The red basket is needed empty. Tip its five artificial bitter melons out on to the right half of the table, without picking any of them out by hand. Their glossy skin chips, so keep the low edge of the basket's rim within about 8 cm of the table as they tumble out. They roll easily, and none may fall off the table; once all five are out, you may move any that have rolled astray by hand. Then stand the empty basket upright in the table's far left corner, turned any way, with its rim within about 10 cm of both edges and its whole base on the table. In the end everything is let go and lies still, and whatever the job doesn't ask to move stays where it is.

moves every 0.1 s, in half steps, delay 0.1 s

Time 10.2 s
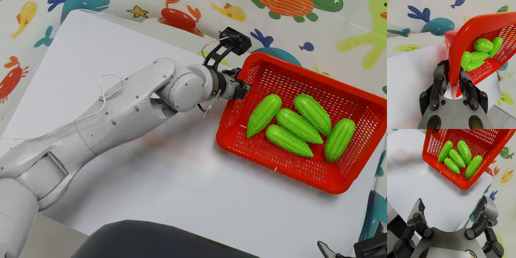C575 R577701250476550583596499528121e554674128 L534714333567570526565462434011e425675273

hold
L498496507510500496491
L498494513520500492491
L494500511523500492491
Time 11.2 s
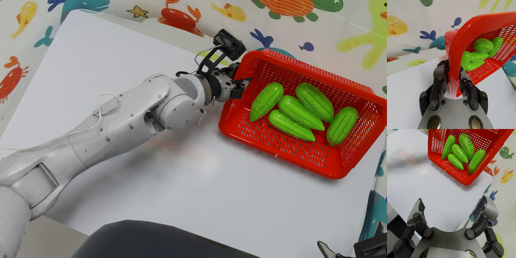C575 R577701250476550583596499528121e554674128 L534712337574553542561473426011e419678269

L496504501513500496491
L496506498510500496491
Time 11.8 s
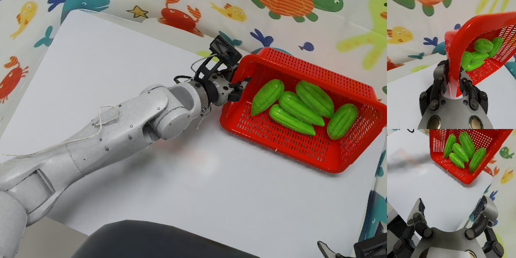C575 R577701250476550583596499528121e554674128 L534712338576543548560479423011e417680266

L494508497513500496491
L494508494510500496491
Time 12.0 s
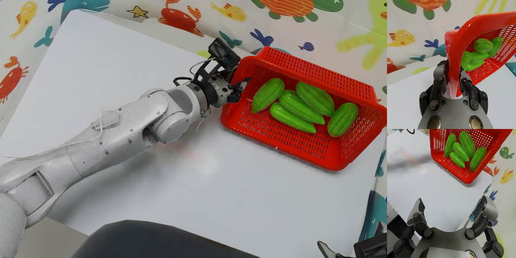C575 R577701250476550583596499528121e554674128 L533712338577539550560482422011e416680265

L496508496510500496491
L496504496510500496491
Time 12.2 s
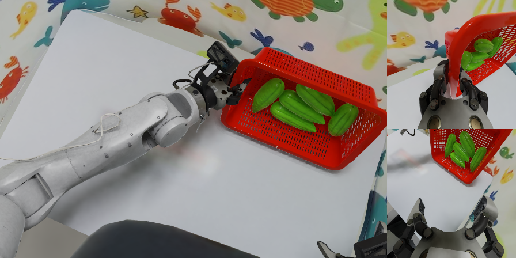C575 R577701250476550583596499528121e554674128 L533712337578536552560484421011e416681264

L494500494510500496491
L493498496510500496491
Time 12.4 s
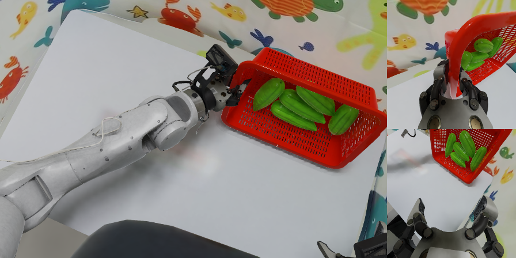C575 R577701250476550583596499528121e554674128 L533711337578532553559486421011e415681263

L496496496510500496491
L497496494513500496491e499510484
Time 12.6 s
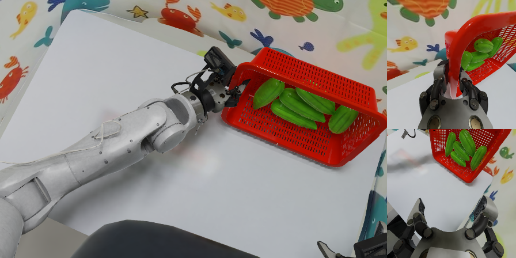C575 R577701250476550583596499528121e554674128 L533711337579529554559488420011e415682262

L497496494513500496491e498510483
L497498494509500495491
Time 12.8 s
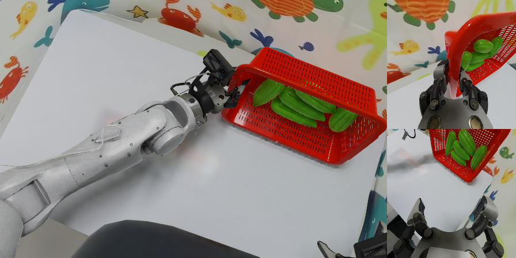C575 R577701250476550583596499528121e554674128 L533710337579525556559492420011e414682261

L496498496510500493491
L496500496511500495491
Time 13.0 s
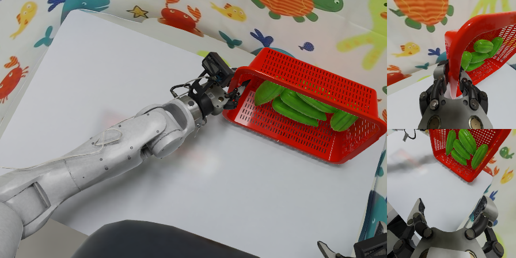C575 R577701250476550583596499528121e554674128 L532709336580521556559493419011e414683260

L497502494510500496491
L499500493510500496491
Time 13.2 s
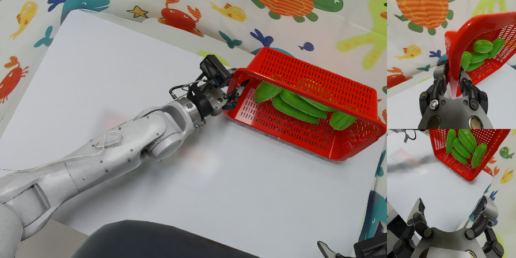C575 R577701250476550583596499528121e554674128 L532708336580517557559496419011e414683259

L499500493510500496491
L497502491510500496491
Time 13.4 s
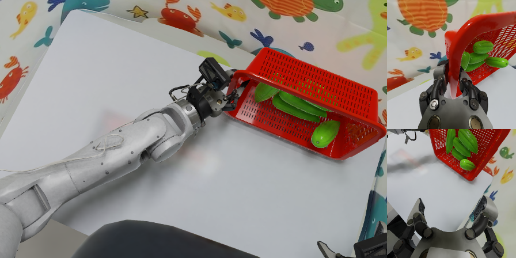C575 R577701250476550583596499528121e554674128 L532708335581513558558498419011e414684259

L495502491511500495491
L493502490511500495491
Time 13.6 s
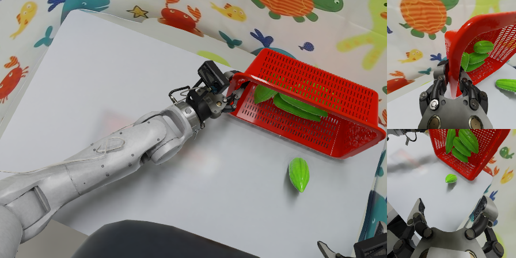C575 R577701250476550583596499528121e554674128 L532707335581509558558500419011e414684258

L495504489510498496491
L495504489510498496491
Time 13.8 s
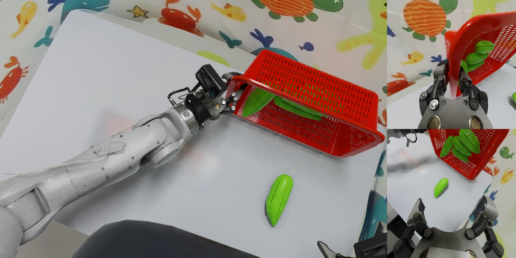C575 R577701250476550583596499528121e554674128 L531707334581505558558502419011e413684257

L496504487510500496491
L495506489511500497491
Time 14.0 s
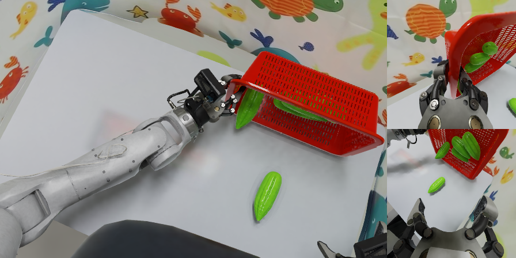C575 R577701250476550583596499528121e554674128 L531706333581501559559505419011e413685257

L495506489510500496491
L495506489510500496491
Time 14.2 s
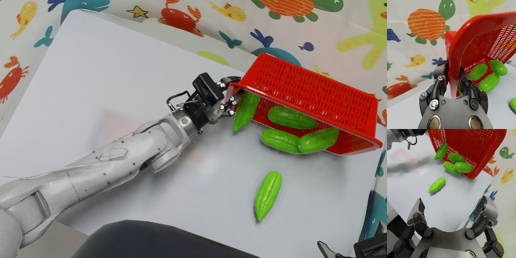C575 R577701250476550583596499528121e554674128 L531706332581497559559507419011e413685256

L496506490510500496491
L496508493513500496491
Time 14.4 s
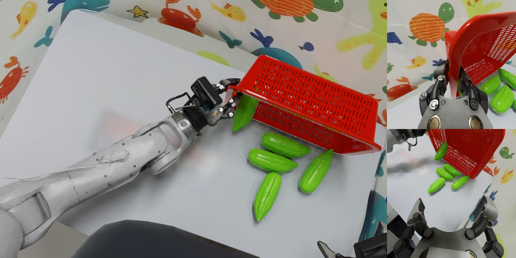C575 R577701250476550583596499528121e554674128 L530706331581493558559509420011e414685255

L497508494513498496491
L497510494513498496491
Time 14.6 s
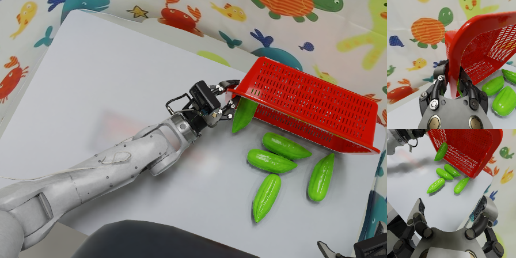C575 R577701250476550583596499528121e554674128 L530706330581488558559512420011e415686255

L497508494516500493491
L497508497516500493491
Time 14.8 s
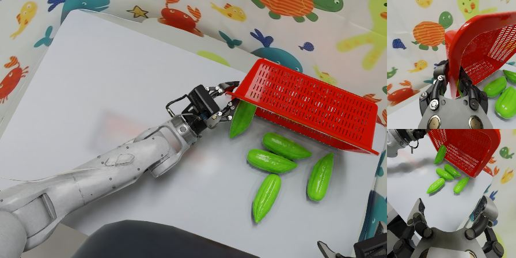C575 R577701250476550583596499528121e554674128 L530706330580483557560515421011e416686255

L499504499517500495491
L501478501517500495491
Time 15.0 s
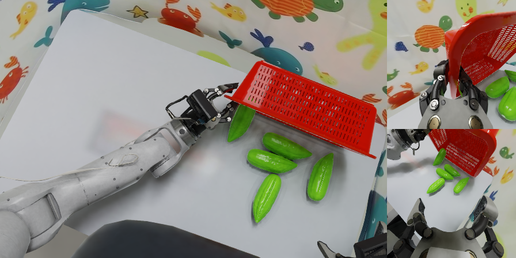C575 R577701250476550583596499528121e554674128 L529706329580477556560518422011e418687255

L501458507514500495491
L500468506510500496491
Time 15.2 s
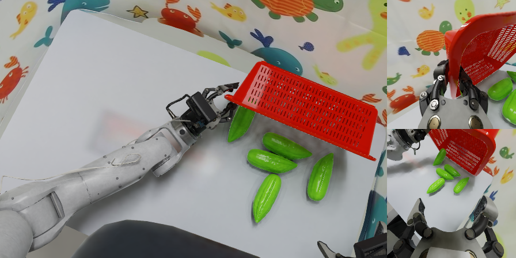C575 R577701250476550583596499528121e554674128 L530703329579473554560521423011e419686255

L498488504
L497504503
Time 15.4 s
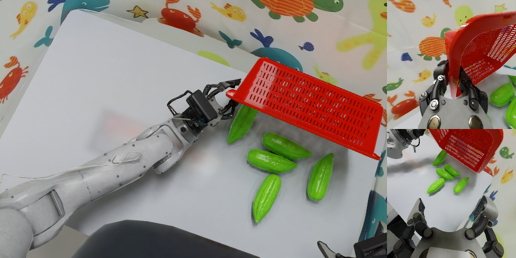C575 R577701250476550583596499528121e554674128 L530700329579470553560522423011e420686256

L497504503
L497504503
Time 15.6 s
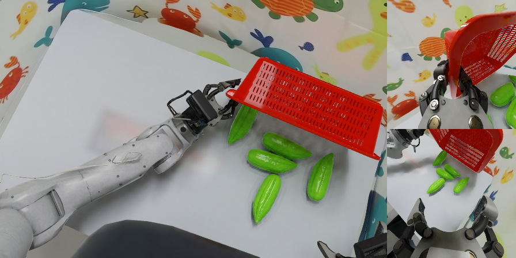C575 R577701250476550583596499528121e554674128 L530700330579470553560523423011e420686256

L497504503
L496504501
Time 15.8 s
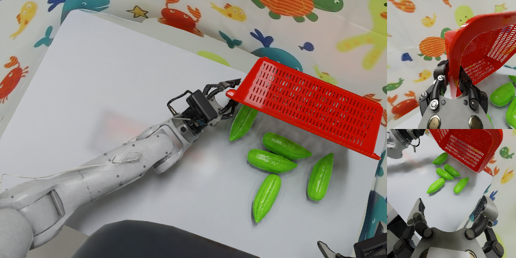C575 R577701250476550583596499528121e554674128 L530700330579470553560523423011e420686256

hold
hold
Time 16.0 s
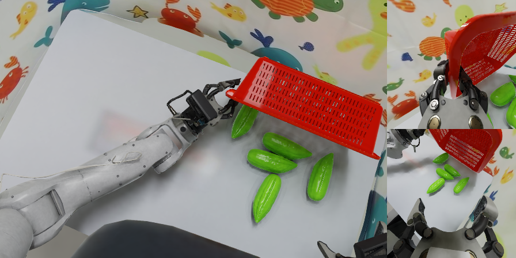C575 R577701250476550583596499528121e554674128 L530700330579470553560523424011e420686256

hold
hold
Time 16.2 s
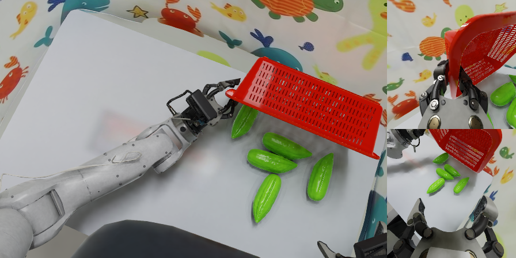C575 R577701250476550583596499528121e554674128 L530700330579470553560523424011e420686256

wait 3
L481466507490498504491
L463428516481496507491
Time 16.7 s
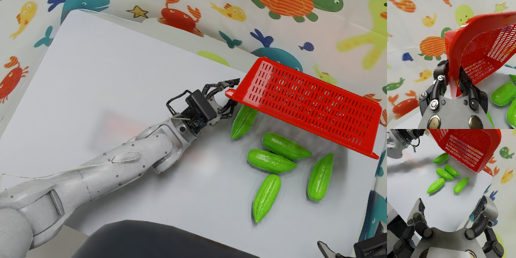C575 R577701250476550583596499528121e554674128 L529700330579472554560522423011e417686256

L440432519479494507491
L432464516474494508491
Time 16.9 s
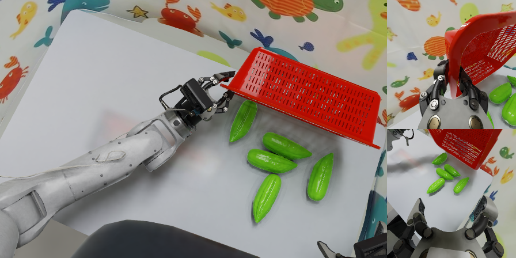C575 R577701250476550583596499528121e554674128 L525693332579479558561518423011e409684256

L446492510480494508491
L446492510480494508491
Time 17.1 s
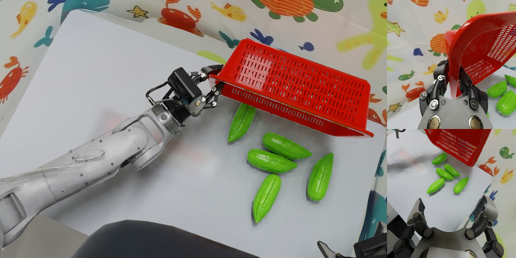C575 R577701250476550583596499528121e554674128 L518691334578487561563513423011e402682255

L437494513473492509491
L446492513481494507491e459486484
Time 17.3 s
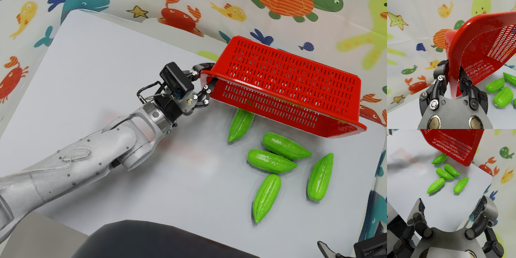C575 R577701250476550583596499528121e554674128 L513691335577495564564509424011e397680254

L449496510480494505491e464486482
L436504511472490508491
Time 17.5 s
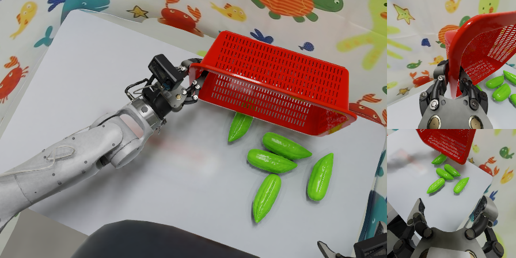C575 R577701250476550583596499528121e554674128 L507690336575502566566504425011e392678253

L445498512480492508491
L447500509480494505491
